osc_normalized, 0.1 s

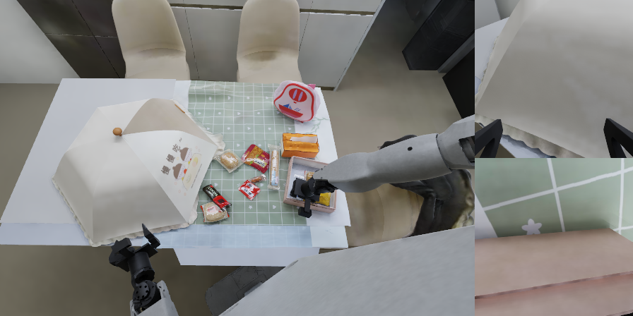R 287 -338 22, 15 14 -98, 70 68 21, 51. L 449 260 170, 94 2 -34, 2 -100 0, 89. Base. Head -32 64. Camera 181 20 964, 37 -23 -90, -53 -85 0

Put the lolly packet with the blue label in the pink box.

[-0.060, 0.060, 0.115, 0.023, 0.019, 0.018, -0.14, 0.000, 0.000, 0.000, 0.000, 0.000, 0.000, -0.98, 0.000, 0.000, 0.000, 0.000, 0.000]
